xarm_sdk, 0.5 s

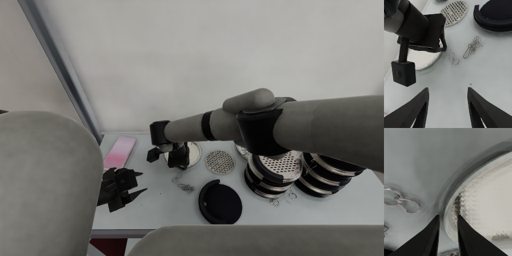R 467 78 15, 5 -21 -98, 100 0 5, 19. L 344 199 111, 53 -68 -50, -84 -35 -42, 43. Base. Camera 65 63 618, 71 -2 -71, -1 -100 2
right.set_servo_cartesian([466.8, 78.3, 15.2, 177.0, 12.2, 89.6])
right.set_gripper_position(184)
left.set_servo_cartesian([344.0, 199.4, 111.0, -140.2, -49.0, -99.6])
left.set_gripper_position(403)
base.move(0.0, 0.0, 0.0)

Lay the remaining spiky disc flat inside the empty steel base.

right.set_servo_cartesian([460.2, 87.4, 42.6, 177.8, 10.3, 89.4])
right.set_gripper_position(372)
left.set_servo_cartesian([344.1, 199.4, 111.0, -140.3, -49.0, -99.4])
left.set_gripper_position(414)
